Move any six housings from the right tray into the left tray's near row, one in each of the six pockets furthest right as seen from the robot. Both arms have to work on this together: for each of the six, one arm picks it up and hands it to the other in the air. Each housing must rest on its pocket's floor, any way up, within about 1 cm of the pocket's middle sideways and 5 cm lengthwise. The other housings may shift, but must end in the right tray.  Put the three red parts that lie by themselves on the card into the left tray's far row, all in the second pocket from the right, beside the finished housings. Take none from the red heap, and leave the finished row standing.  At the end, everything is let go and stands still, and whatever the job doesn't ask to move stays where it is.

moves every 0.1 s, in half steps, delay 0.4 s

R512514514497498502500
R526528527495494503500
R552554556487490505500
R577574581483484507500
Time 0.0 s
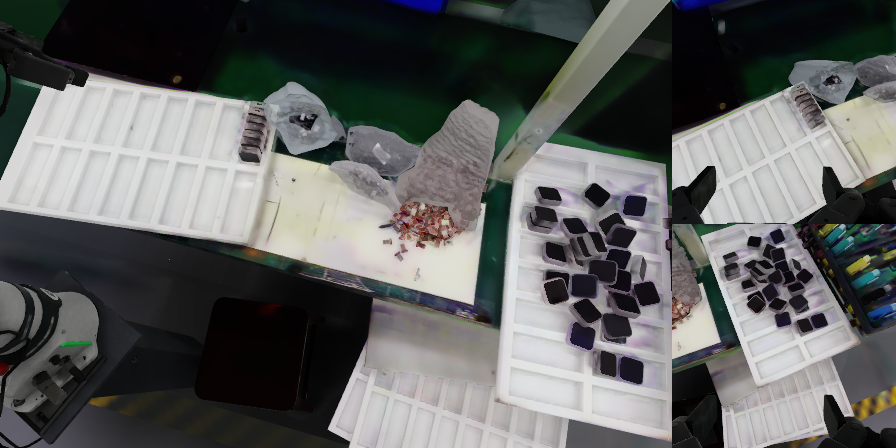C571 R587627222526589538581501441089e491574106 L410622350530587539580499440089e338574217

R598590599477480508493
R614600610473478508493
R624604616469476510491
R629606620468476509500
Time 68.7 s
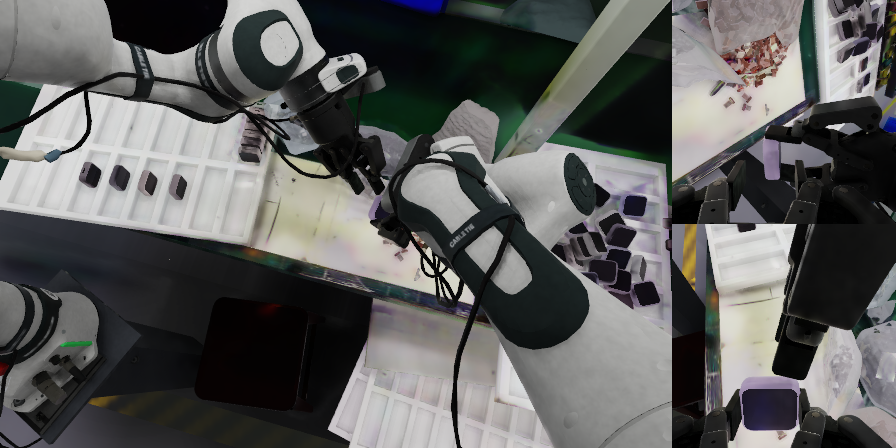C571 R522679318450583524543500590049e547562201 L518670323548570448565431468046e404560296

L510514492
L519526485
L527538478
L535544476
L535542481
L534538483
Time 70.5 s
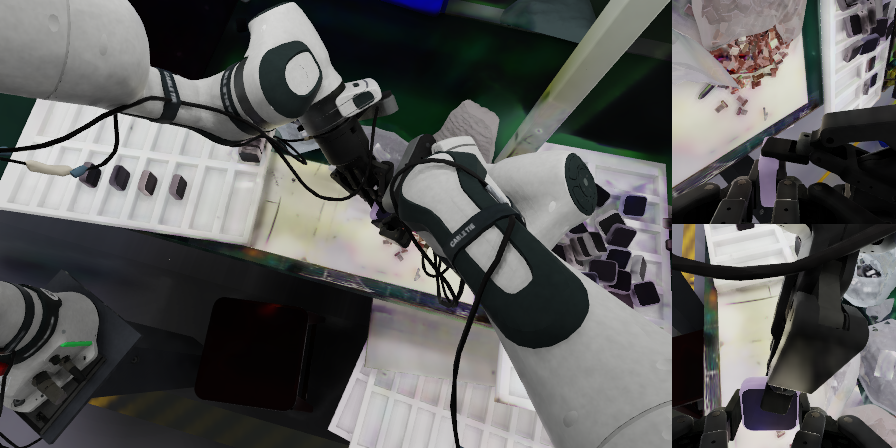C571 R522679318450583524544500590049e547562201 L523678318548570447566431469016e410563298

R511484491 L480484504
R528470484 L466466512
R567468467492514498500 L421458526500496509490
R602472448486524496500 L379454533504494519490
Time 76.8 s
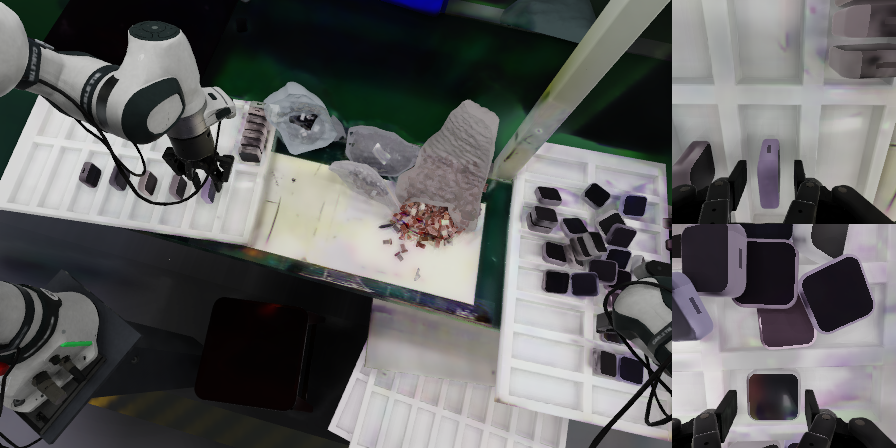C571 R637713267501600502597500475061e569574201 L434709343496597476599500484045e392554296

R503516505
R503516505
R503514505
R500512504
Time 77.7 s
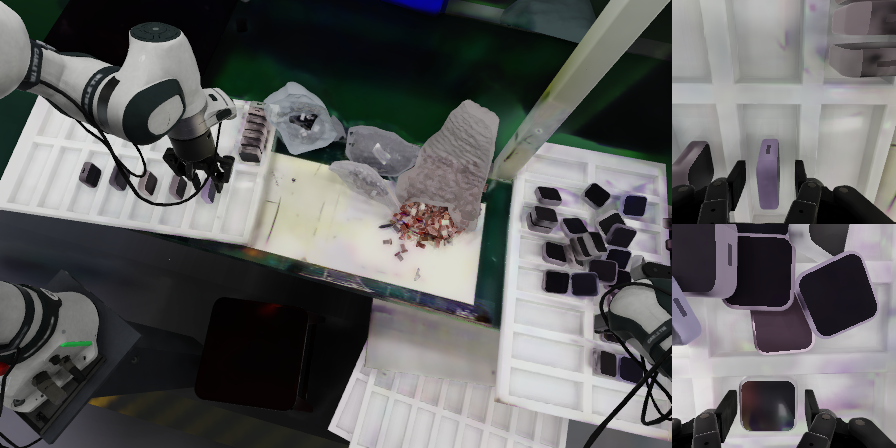C571 R638716267501600502597500475061e570576202 L434709343496597476599500484046e392554296

R497494504
R497494502
R497494502
R497496499
R497496499
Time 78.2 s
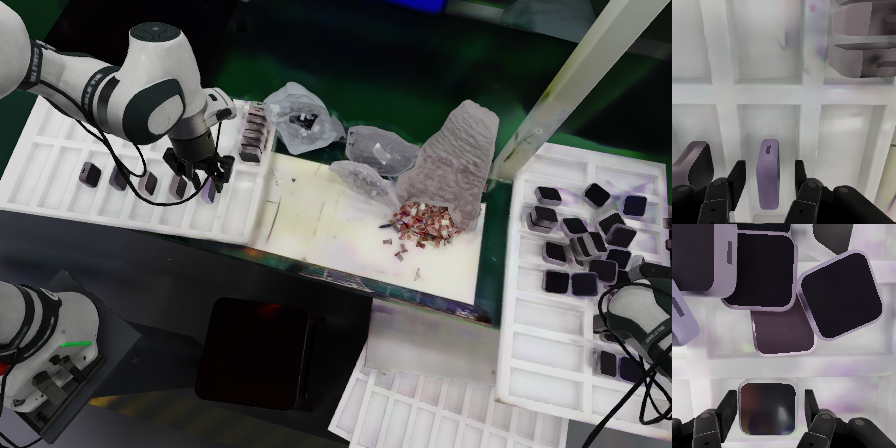C571 R638716267501600502597500476061e570577202 L434709343496597476599500484046e392554296

R497496499
R497496499501502502460
R496496497501502502460
R496496497500502500460
R499498494500500500460
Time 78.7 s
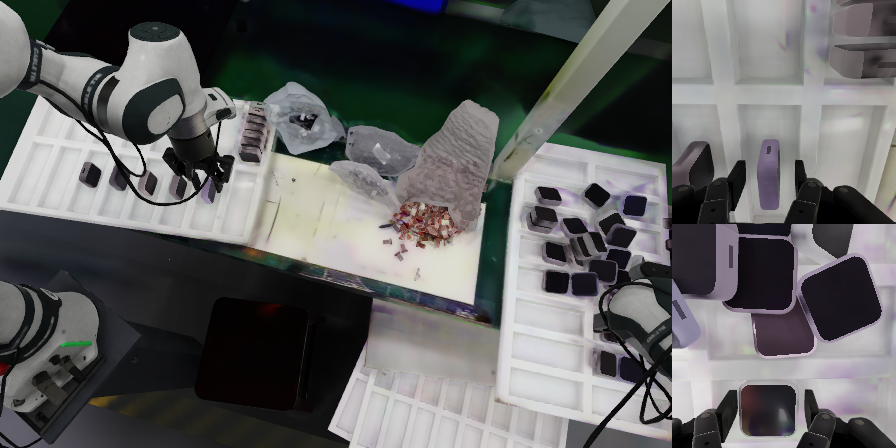C571 R638716268501600503597500476060e571577202 L434709343496597476599500484046e392554296

R500498491500500500460
R500498491500500500460
R500478491
R499458494
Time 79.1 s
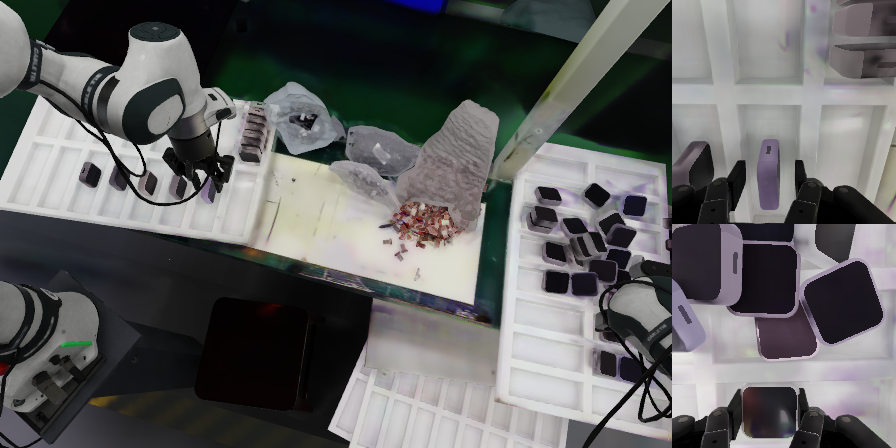C571 R637716269500600503597501475047e570577202 L434709343496597476599500484046e392554296

R500430500 L501484502
R498412505 L502468503
R499382523 L501438506
R498362542500498500490 L499412507
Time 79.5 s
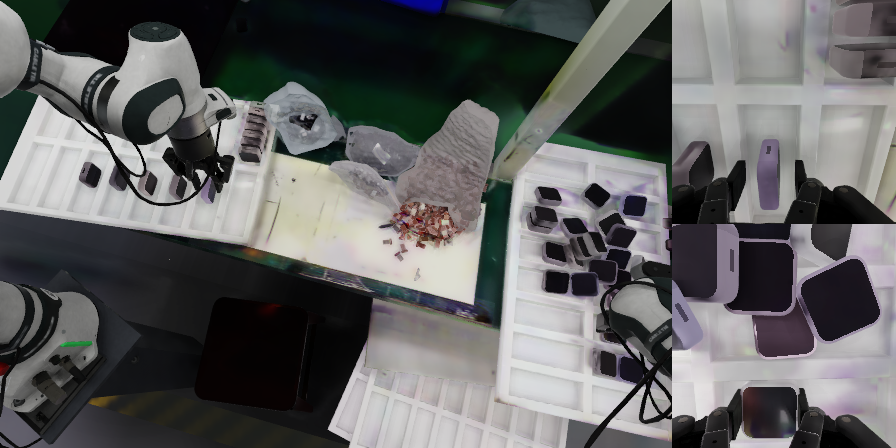C571 R638715268500600504597501475047e570576201 L434709343496597476599500484046e392554296

R458372560506484503490 L507394505501502497500
R417392574513472507490 L515386503500502496500
R373434573519458510490 L545400491497504486500
R347466562522450511490 L572416481493508479500
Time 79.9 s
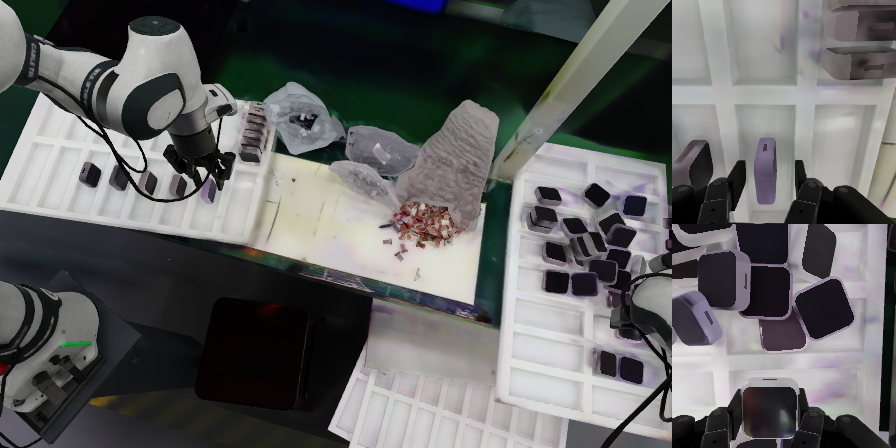C571 R638703270500600504597501476047e567571198 L435706343497597475599499484046e391553295

R334486551522448511490 L599440468491510471500
R336492546525448509490 L617456460489512467500
R340490546527448508490 L624468456488514466500
R343488544529448507490 L627470457485516465500
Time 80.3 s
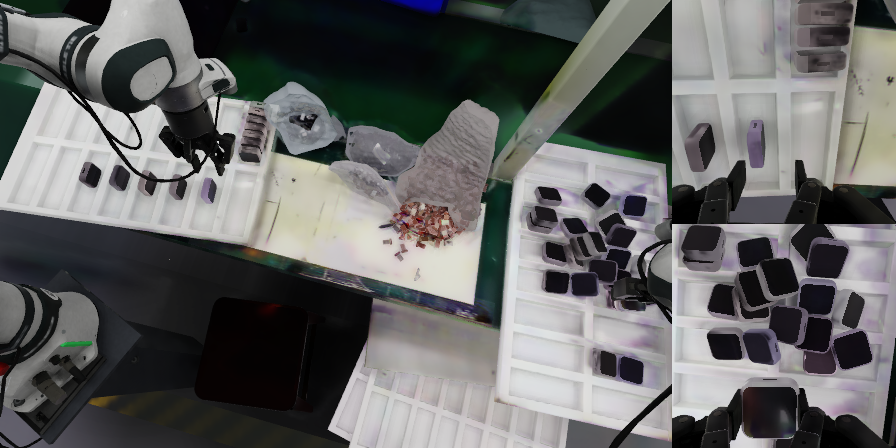C571 R626687282495599511599506490047e561565194 L440691345502597474598494482046e385550289

R346486545529448507490 L628474463485516465500
R347484546531448506490 L628478467485516465500
R349484550531448506490 L629480469488516466500
R350486552531448506490 L631480468488516466500
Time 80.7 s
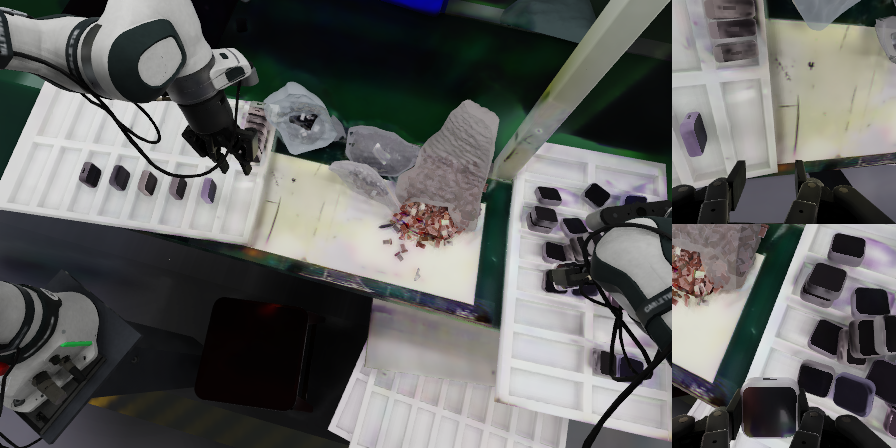C571 R599685291482596520597514519047e555561192 L458683339517594469594475478046e384550287

R351486553531448506490 L633480467485516465500
R352488555531448506490 L633480467485516465500
R353488557529450507490 L632480470485514465500
R353492561530450509490 L633482472487514464500
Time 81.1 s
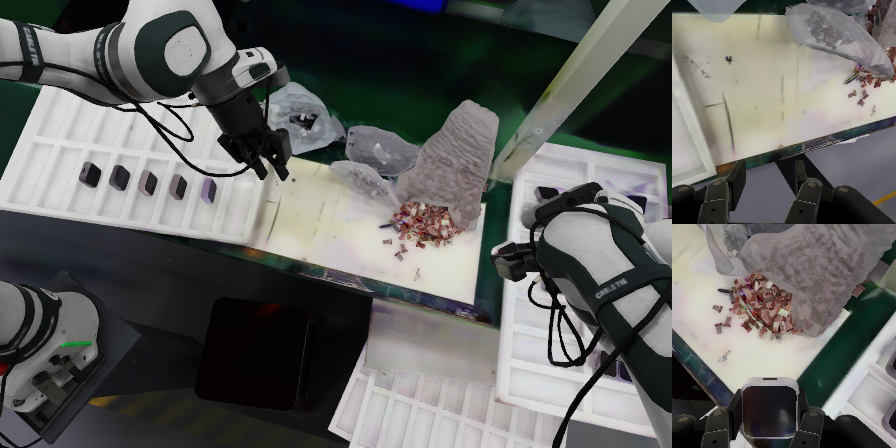C571 R573683299469591527587515548047e551558191 L477678334533586462586456474046e388551288

R355496565530450509490 L627484473488514466500
R357496568529450511490 L619486475487514468500
R385498569525460509490 L595492481491512475500
R410498564521470509490 L574496489492510482500
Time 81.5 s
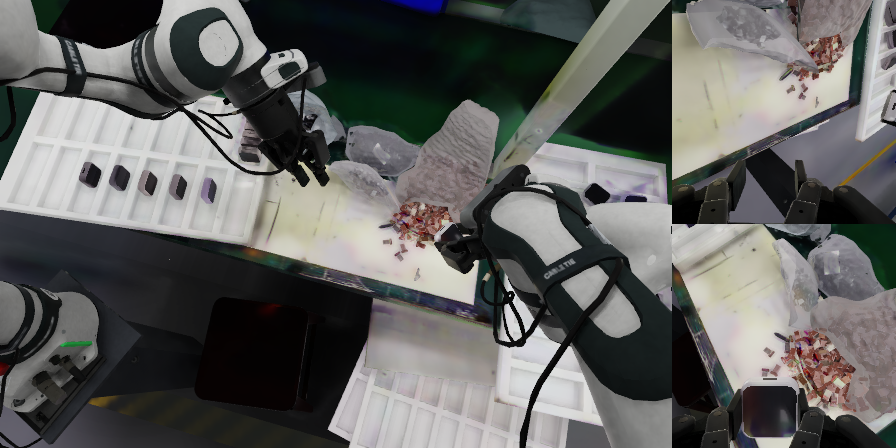C571 R548680306456585529569511572047e549558192 L496673328546576453574438472046e394554292

R451500552516482507490 L545502495494506490500
R482502542510492506490 L522504499497504495500
R501502534506498503490 L510506501
R507502528 L503506501
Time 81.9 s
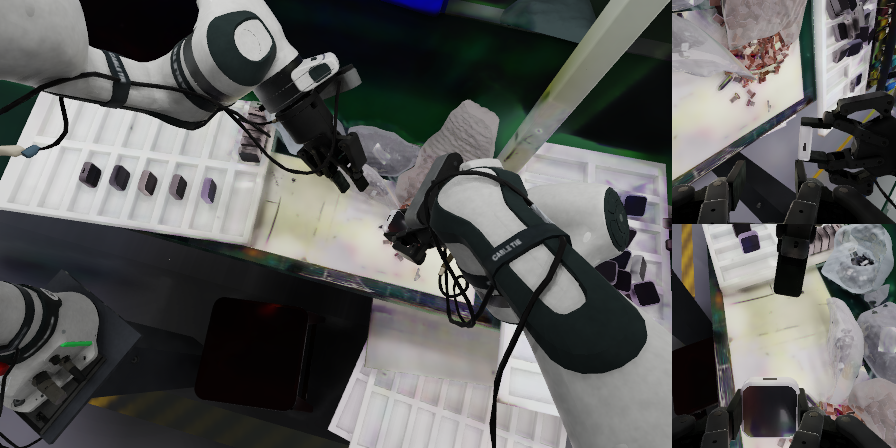C571 R526679312446580527548504588047e549560196 L512670324554565447561426472046e401558296

R506500524 L502506499
R505500522 L501506497
R504502520 L500506500
R503504514 L500506500
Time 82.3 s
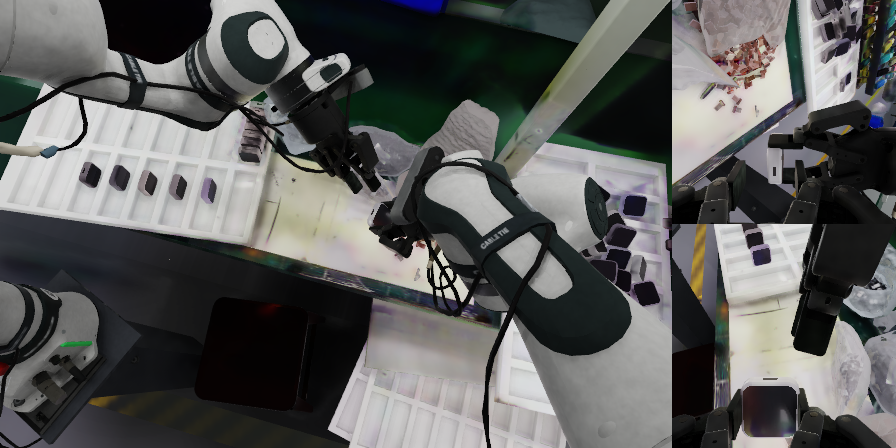C571 R521679315443578526543501590047e550562199 L516669324555563445558424471046e403559298

R503504510
R502504503
hold
hold
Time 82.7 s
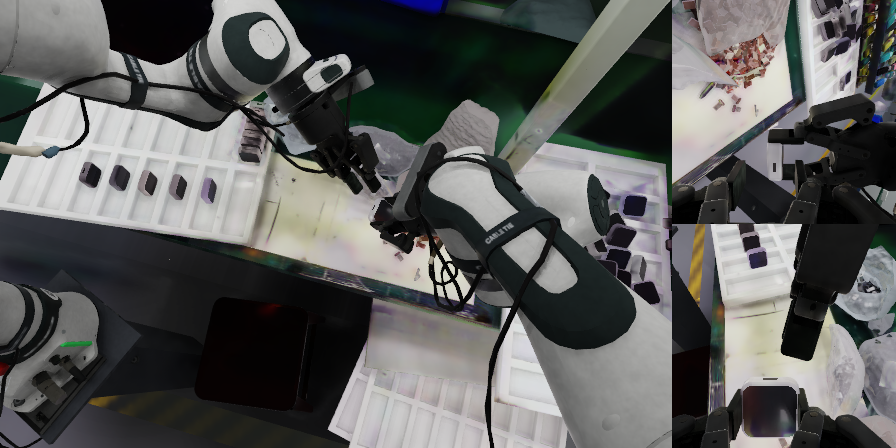C571 R521678317442577527543500590047e551563199 L517670323555562445558424471046e403560298

hold
hold
hold
R503498496
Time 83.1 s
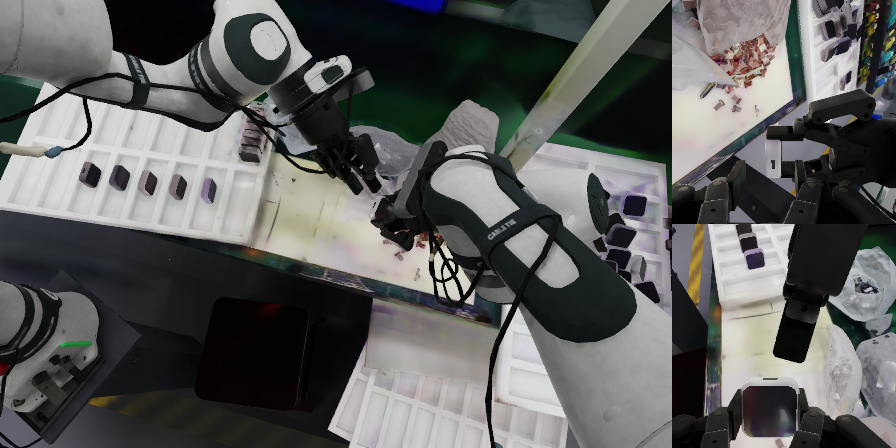C571 R521679318442576528543500590047e552564200 L517670323555562444558424472046e404560299

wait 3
L512512489
L526524481
L536536473
L543546471
L544546476
R500502496 L539542480
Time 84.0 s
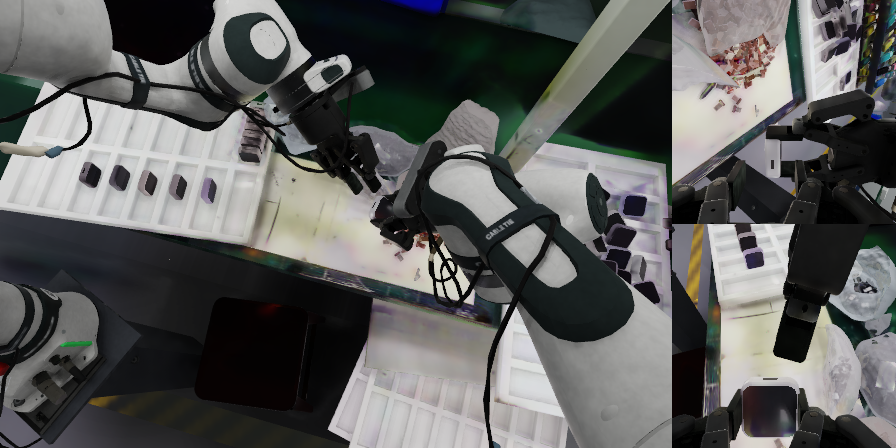C571 R521679318442576528543500590047e552564200 L517670323555562444558423472046e404560299

R500502496 L529528491
R500502496 L521518500
R500502496 L515508506503496501460
R498502497 L511506508503496501460
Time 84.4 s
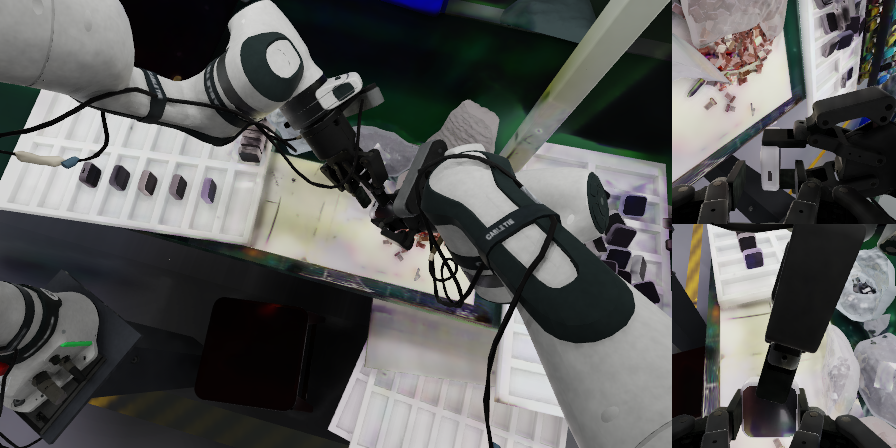C571 R522679318442577528543500590047e551564200 L521675318554561443557423472046e407562299

L508506507503496501460
L508506507503496501467
L506506503503496501477
L505504502503498501484
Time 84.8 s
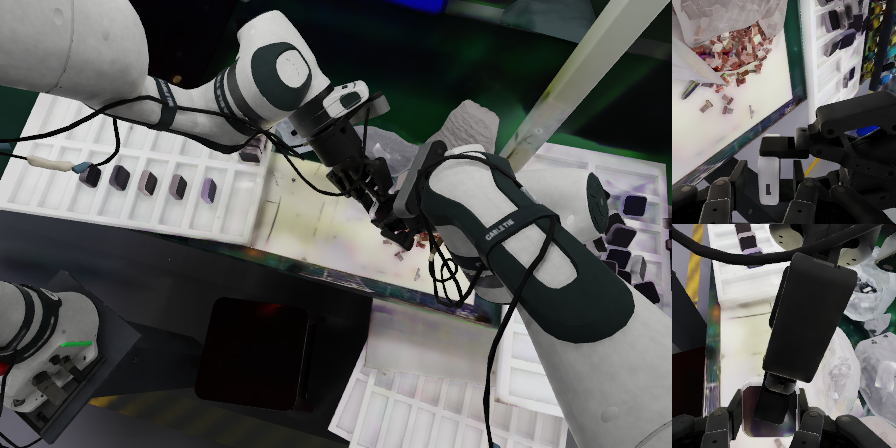C571 R522679318442577528543500590047e551564200 L523677317554561443557423472038e409564300

R496498500500500500519 L504504503500498500484
R494498501500500500519 L501502502500498500484
R493498499500500500519
R496498500500500500513
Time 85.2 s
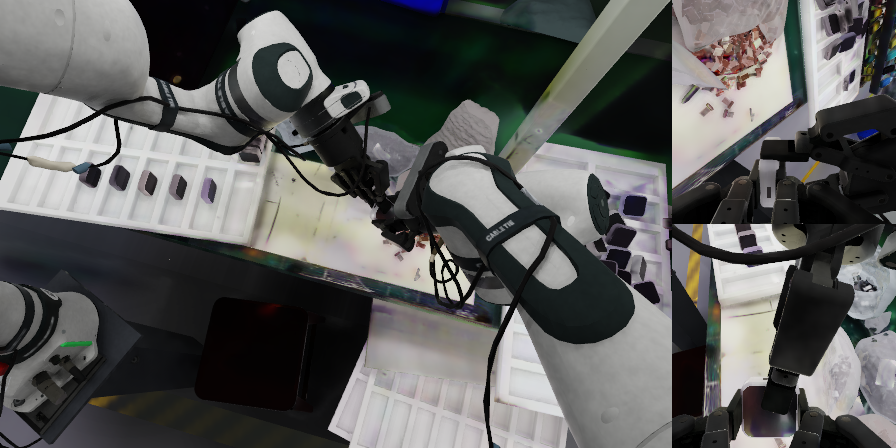C571 R522679318442577528543500590047e551564200 L524678317555562444558423472016e410564300

R509488495 L483482507
R520480491 L468466516
R542470481 L424462528502498512490
R559460470 L383458536505496522490
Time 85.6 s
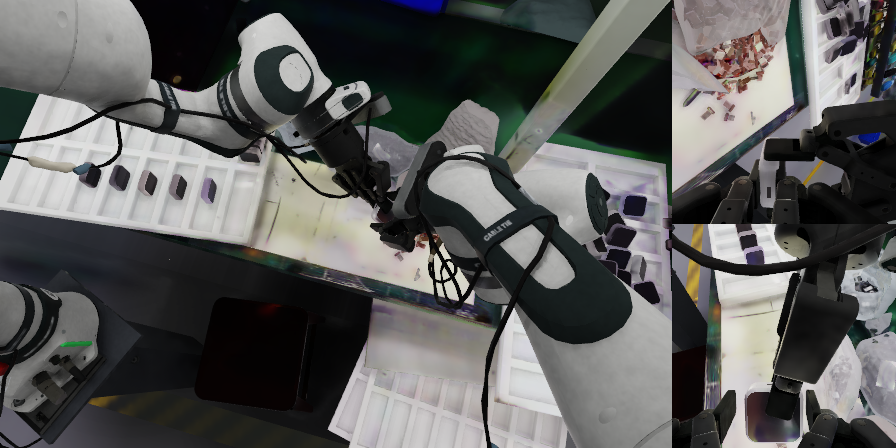C571 R521679318442577528543500590064e551563200 L524678317555563445558424472016e410564300

R576466455 L340480534512490542490
R585474448 L315502530514486554490
R587486442 L305520524519482563490
R587492442 L305532524521480566490
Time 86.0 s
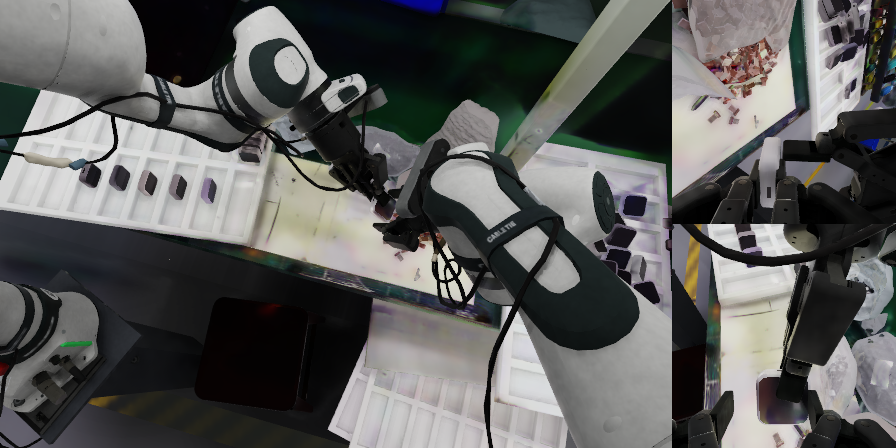C571 R524676317443577528543499590066e550562198 L522677322556564447560425472016e408563300

R585494443 L309538524524480567490
R584492446503496505500 L312538525524478567490
R584490446503496505500 L315538525524478567490
R584490446503496505500 L316538527523478565490
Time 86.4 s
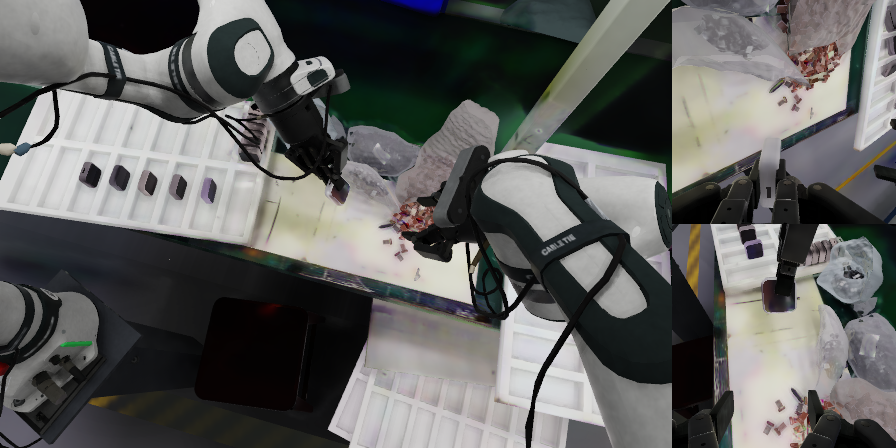C571 R536673311444578528545500589066e551559193 L500679330541580455579445473016e400557296

R584490446 L331536526519482551490
R583490447 L343536523515486540490
R584490449 L382534513510492522490
R585492448 L413530505507496512490
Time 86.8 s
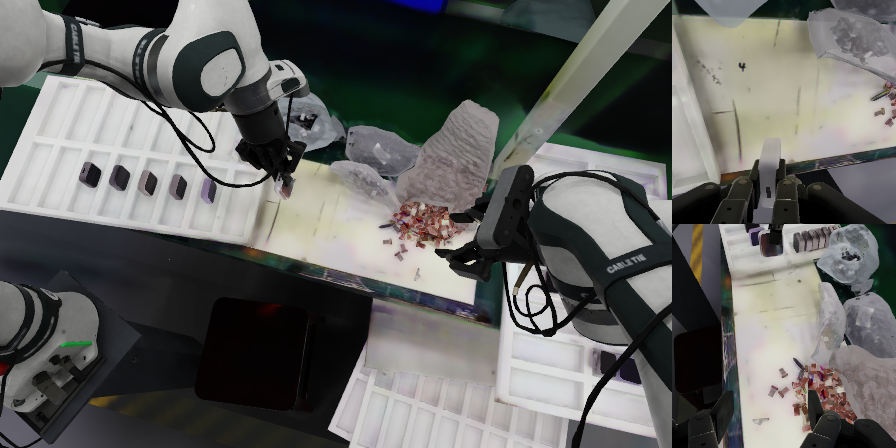C571 R549672303444578528545501589066e552558189 L474687336514594468595478478016e394554292

R585492448 L443528497504500507490
R588492449 L460528495
R591490449503494501500 L472530495
R593490453503494501500 L477536497
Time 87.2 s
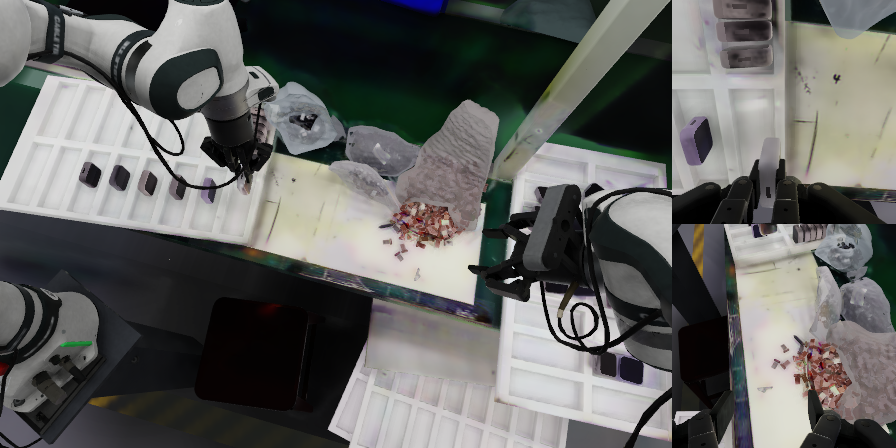C571 R562671296443577529545501589066e553557186 L456694341499597474599497484016e393553292

R591490454503494501500 L482538496
R588492456501494502500 L485540494
R574494464501492502500 L489540492
R561496473502492503500 L493538492
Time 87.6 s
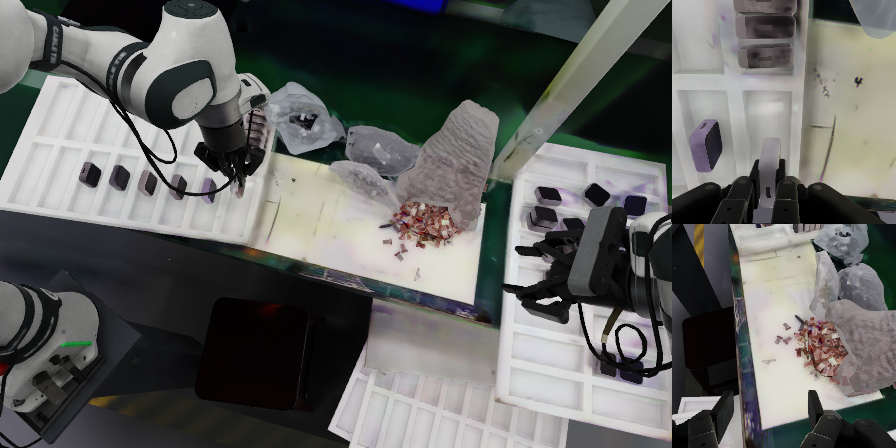C571 R574670288443577529546500589066e555556183 L452698341498597475599499485016e393553292

R539500488502492503500 L493526492
R523504496502492503500 L493514492
R514508501502492503500 L494504494
R513510502502494503500 L494498494
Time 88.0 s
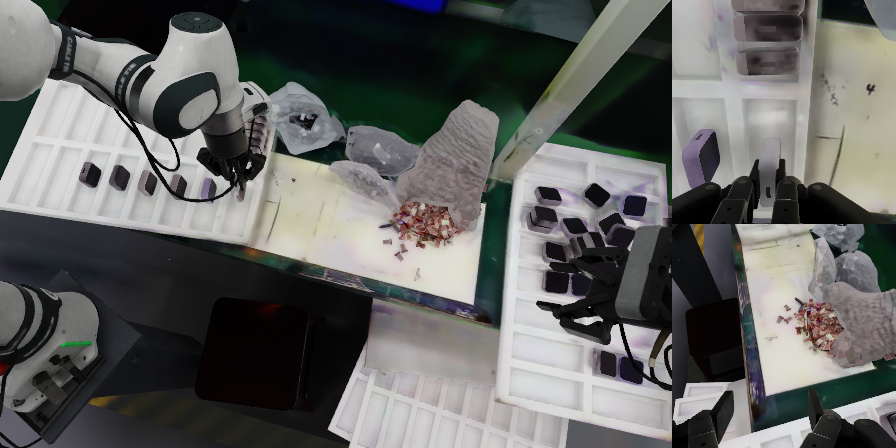C571 R585669281444578529546500589066e557557181 L451704341496597476599500486016e396555295

R513510502502494503500 L495496496
R513510502502494503500 L494496497
R513508502502494503500 L494498497
R511506503 L494498497
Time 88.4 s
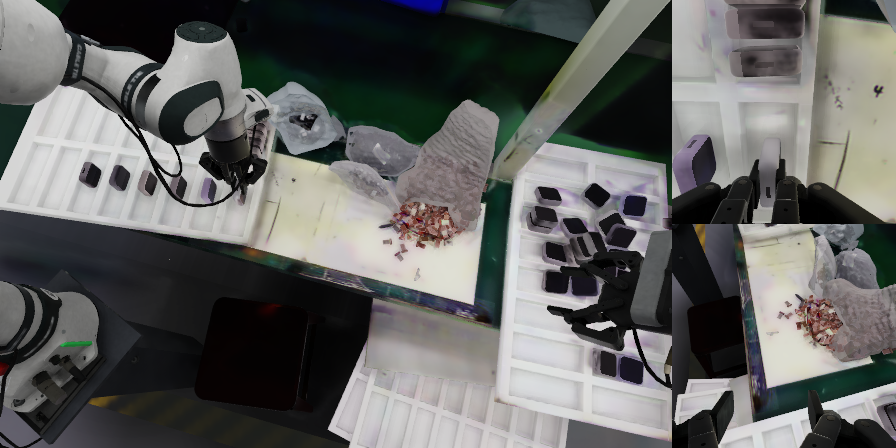C571 R588668280444578529546500589066e558557180 L451707340496597476599501485016e398556296

R508502502 L494498497
L495496496
L495496496
R497496499 L496496497
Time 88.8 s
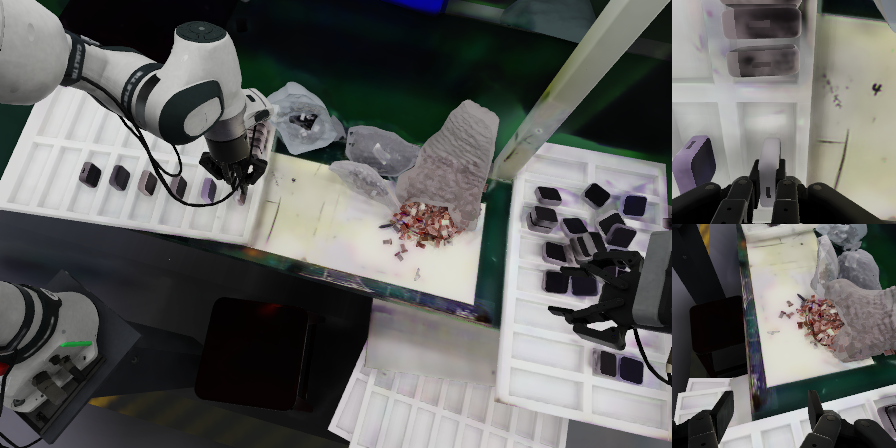C571 R589669280443577528544500590066e559558181 L451707340496597476599500484016e398556296

R496496497 L498496497
R496498497 L499496498
R496498497
R496498497
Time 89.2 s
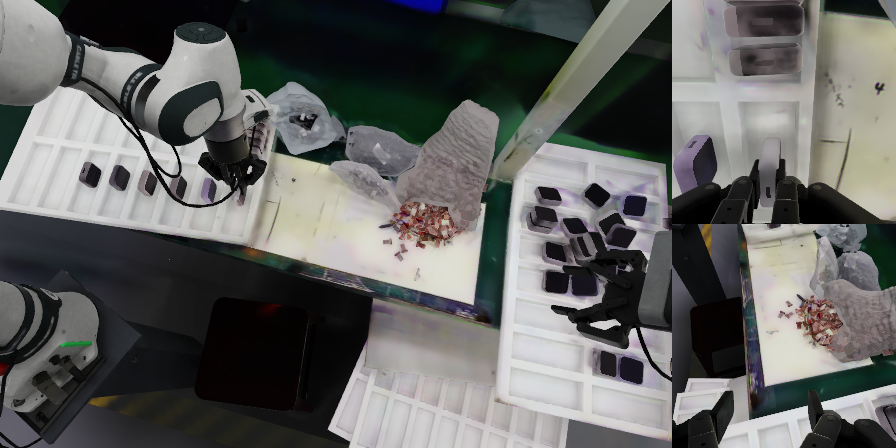C571 R590669281442576528543500590066e561559181 L451707340496597476599500484016e398556296

R496498497
R496498497
R496498497
R496500497
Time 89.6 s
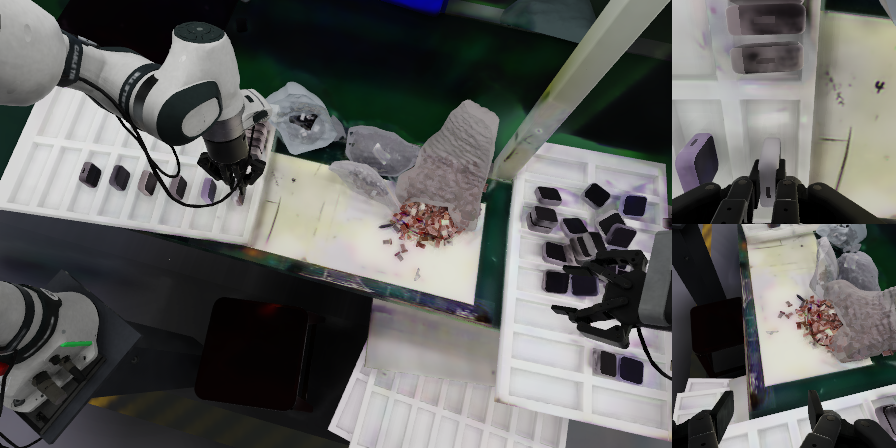C571 R590669281442576528543500590066e561559181 L451706340496597476599500484016e397556296

R495500496
R495502496
R495502496
R498502497
hold
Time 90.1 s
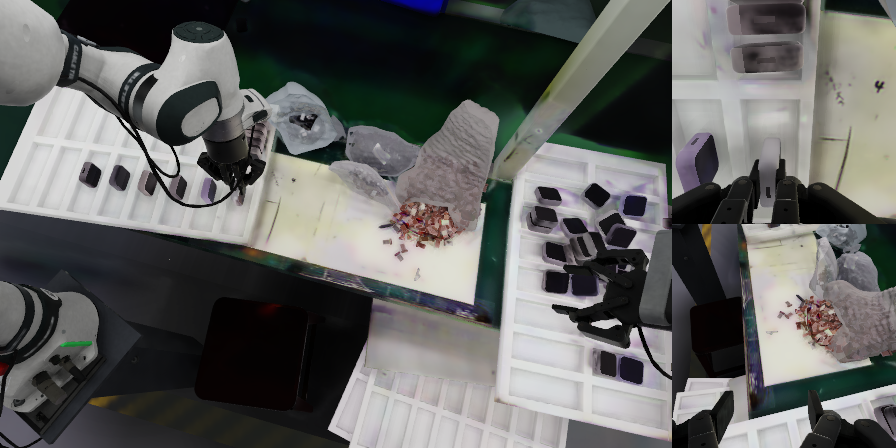C571 R590669281442576528543500590066e561559181 L451706340496597476599500484016e397556295

hold
hold
hold
L501506502
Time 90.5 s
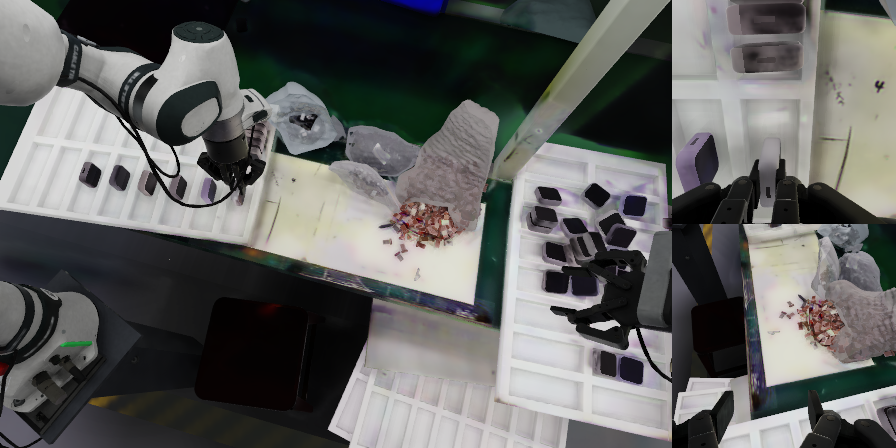C571 R589669280442577527543500590066e561558181 L451706340496597476599500484016e397556296

L501510502
L501514502
L501518502
L501518502
L502518503
L503516505
L505514504
L506512506502500499524
L506512506502500499524
L506510506502500499524
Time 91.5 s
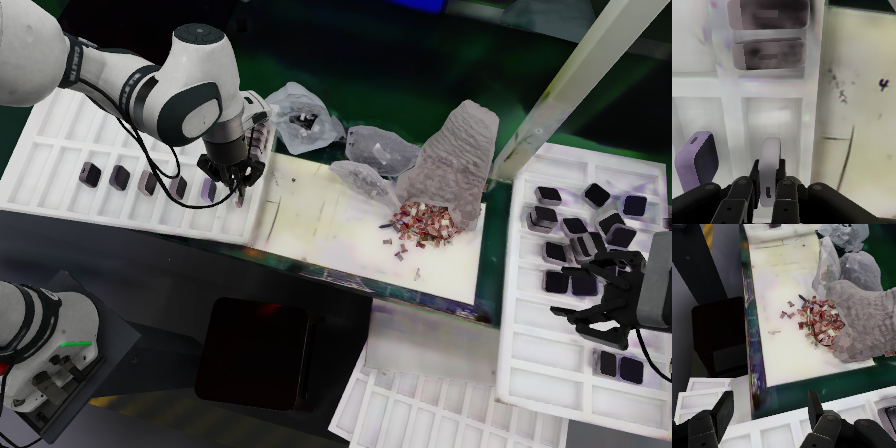C571 R589669280442577527543500590066e560558181 L450707339496597475599500484016e398556296

L506510506502500499516
L507484508502500499506
L506456510
L513414511502504499500
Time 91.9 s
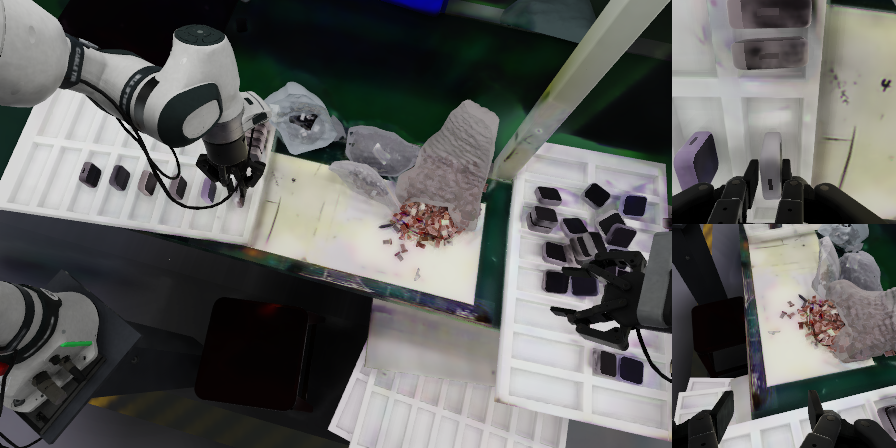C571 R589669280442577527543500590066e560558181 L450708339496597475599501484029e398556296

L514378508500506500500
L548380492503528498500
L582396475507546496500
L619436454510564494500
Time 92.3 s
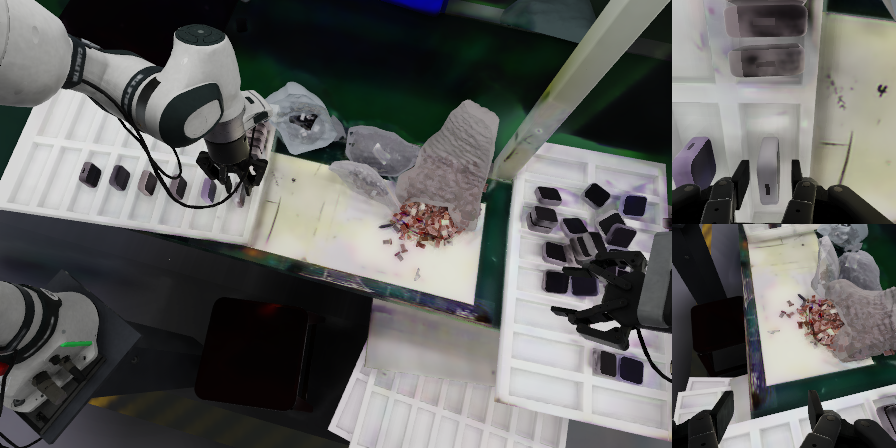C571 R589669280442577528543500590066e560558181 L451707341496597476599500484040e398556296

L641472440510574494500
L649496438511580496495
L652510448511582496495
L656516459513582495495
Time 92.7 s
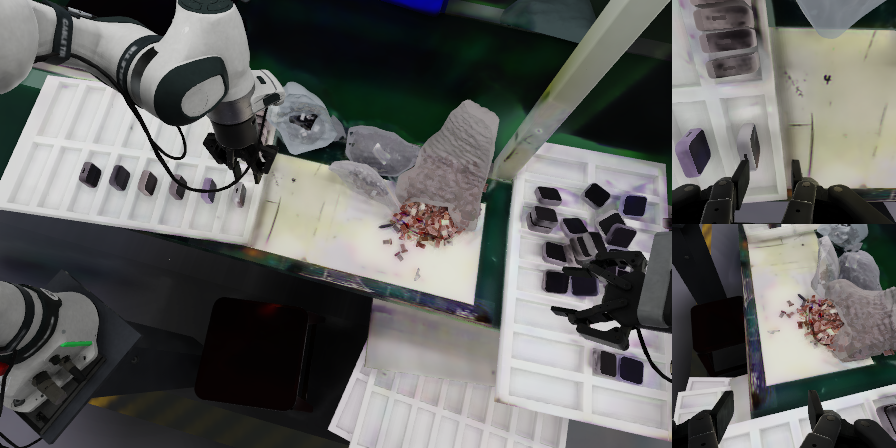C571 R589669280442577528543500590066e560558181 L461693340498598479596496471040e394553291

L661518465512582493500
L665518468514582492500
L668518468514582492500
L662524469514578492500
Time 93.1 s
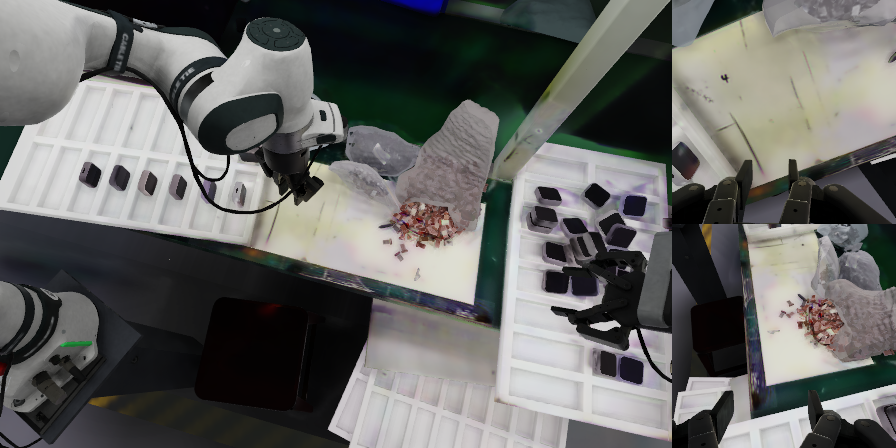C571 R589669280442577528543500590066e560558181 L484690328496599486576494436035e401556289

L658532471514574492500
L622552485510556494500
L592570497509542495500
L556578510506524499500
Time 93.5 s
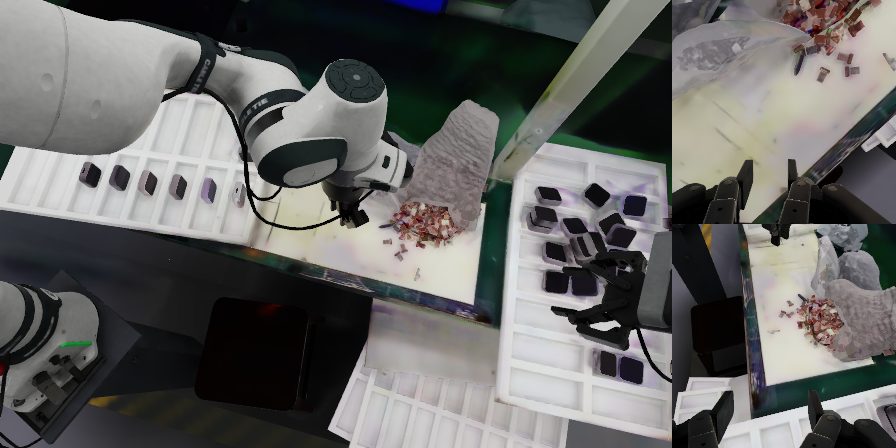C571 R589669280442577528543500590066e560558181 L507692319497600493543495410033e413563290

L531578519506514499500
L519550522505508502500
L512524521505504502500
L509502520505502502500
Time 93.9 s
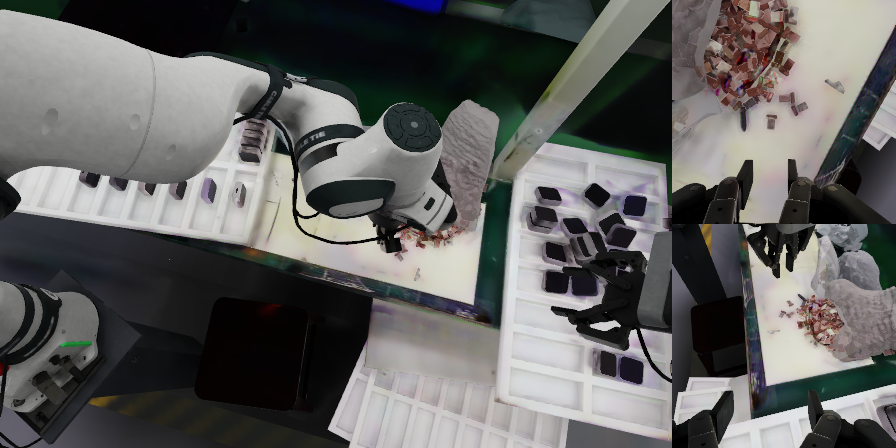C571 R589669280442577528543500590066e560558181 L525699313500600497515498401033e424572291

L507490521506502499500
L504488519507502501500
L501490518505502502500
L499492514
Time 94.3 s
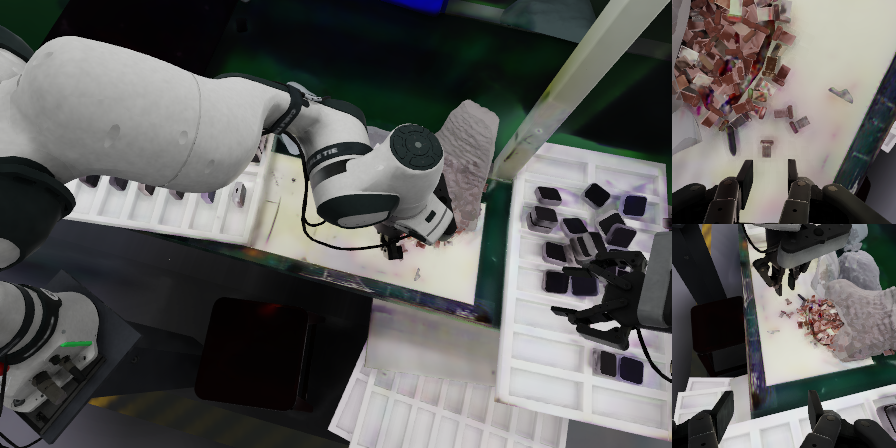C571 R589669280442577528543500590066e560558181 L527708313500600497512497401033e429578293

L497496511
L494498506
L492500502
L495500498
